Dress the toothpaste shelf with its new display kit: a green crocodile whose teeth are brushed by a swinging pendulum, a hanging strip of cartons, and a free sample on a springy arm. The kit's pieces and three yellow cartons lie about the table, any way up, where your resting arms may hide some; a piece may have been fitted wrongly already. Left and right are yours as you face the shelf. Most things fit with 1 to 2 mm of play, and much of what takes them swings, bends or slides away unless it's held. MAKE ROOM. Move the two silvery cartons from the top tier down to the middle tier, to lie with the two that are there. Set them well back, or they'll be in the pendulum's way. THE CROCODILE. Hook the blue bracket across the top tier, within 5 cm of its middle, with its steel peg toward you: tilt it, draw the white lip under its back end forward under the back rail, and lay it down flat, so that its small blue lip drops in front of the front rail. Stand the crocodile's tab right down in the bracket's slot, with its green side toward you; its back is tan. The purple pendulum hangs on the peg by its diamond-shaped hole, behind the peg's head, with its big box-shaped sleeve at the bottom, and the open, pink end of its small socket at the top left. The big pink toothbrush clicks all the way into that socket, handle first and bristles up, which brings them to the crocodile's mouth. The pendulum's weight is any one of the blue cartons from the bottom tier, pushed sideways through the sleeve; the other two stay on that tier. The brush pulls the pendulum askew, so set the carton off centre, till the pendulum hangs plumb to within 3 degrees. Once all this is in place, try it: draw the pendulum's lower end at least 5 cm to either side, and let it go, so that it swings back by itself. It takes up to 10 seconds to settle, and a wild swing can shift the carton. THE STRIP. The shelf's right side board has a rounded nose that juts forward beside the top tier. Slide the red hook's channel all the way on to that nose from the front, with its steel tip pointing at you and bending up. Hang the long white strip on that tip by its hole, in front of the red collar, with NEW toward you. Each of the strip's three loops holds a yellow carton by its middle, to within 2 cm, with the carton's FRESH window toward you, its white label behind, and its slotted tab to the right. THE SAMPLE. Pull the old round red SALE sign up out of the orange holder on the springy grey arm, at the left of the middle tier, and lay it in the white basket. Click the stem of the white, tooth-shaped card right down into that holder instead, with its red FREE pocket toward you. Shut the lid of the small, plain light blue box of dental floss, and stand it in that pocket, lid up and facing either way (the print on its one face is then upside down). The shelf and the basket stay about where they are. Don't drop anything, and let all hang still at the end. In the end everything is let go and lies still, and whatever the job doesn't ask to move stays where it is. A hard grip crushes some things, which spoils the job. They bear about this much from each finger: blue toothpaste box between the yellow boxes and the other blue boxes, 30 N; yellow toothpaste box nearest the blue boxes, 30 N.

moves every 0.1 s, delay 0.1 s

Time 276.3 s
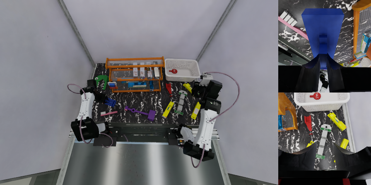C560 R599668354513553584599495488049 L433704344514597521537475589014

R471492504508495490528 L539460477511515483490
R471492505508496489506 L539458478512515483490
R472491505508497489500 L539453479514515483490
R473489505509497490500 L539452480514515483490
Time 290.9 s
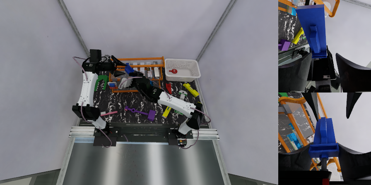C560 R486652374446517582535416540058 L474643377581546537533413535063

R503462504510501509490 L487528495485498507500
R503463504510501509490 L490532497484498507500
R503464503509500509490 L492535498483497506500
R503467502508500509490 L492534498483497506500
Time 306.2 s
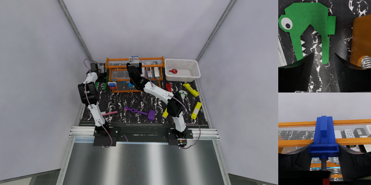C560 R491663408500510600600500499058 L409726410500589545600502495052

R503497486
R504497488
R504495488502500500490
R504494488505500501490
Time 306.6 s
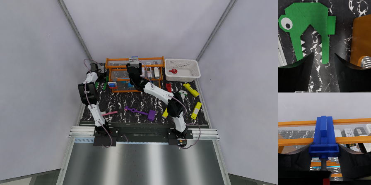C560 R491663407501509600600501499058 L409726410500589545600502495052

R504495487507500501490
R503496487507500500490
R503497487507501498490
R502498487506502498490
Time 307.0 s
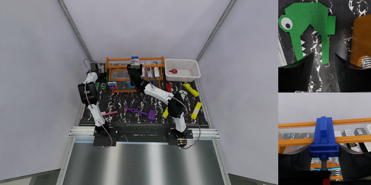C560 R491663406501504600600504499058 L409726410500589545600502495052

R501500487505502498490
R501503486505502498490
R500504487504503498490
R500504488504503498490
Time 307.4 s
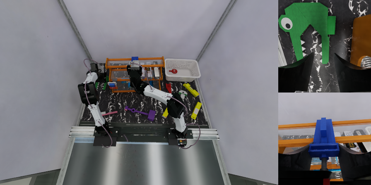C560 R491663405502498600600503498058 L409726410500589545600502495052

R498506489503503498490
R497507491503502499490
R499506493504500499490
R502507494504497499490
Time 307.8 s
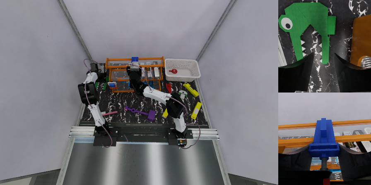C560 R491663405503496600600502497058 L409726410500589545600502495052

R505508494503496499490
R507508494502496498490
R508506494501496497490
R506506495500498496490
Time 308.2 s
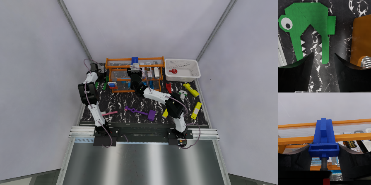C560 R491664404501492600600503499058 L409726410500589545600502495052

R504506497500500497490
R503507499
R502507500500502497490
R502507500500502497490
R502506500
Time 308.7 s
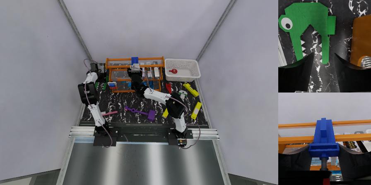C560 R491664404500491600600503500058 L409726410500589545600502495052

R501506500
R501506500
R501506500
R501506500
R501506500
R501506500
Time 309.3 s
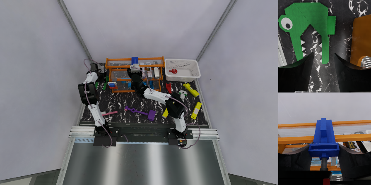C560 R491664404500491600600503500058 L409726410500589545600502495052

R501506499
R501506499
R501506499
R501506500
